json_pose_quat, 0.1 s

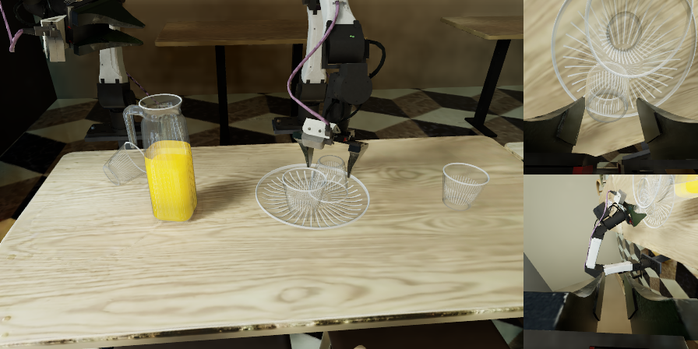R 274 -136 339, 37 86 -34, -26 -25 -93, 32. L 351 246 69, 30 -19 -93, -51 -86 2, 86. Camera 1065 38 500, -85 7 -53, 9 100 0
{"right": {"position": [0.274, -0.136, 0.339], "rotation": [0.571, -0.787, 0.220, -0.078], "gripper": 0.032}, "left": {"position": [0.351, 0.246, 0.069], "rotation": [0.056, 0.949, -0.260, 0.172], "gripper": 0.086}}

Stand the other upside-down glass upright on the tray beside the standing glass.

{"right": {"position": [0.275, -0.136, 0.338], "rotation": [0.571, -0.787, 0.220, -0.079]}, "left": {"position": [0.360, 0.247, 0.070], "rotation": [0.051, 0.945, -0.261, 0.189], "gripper": 0.087}}
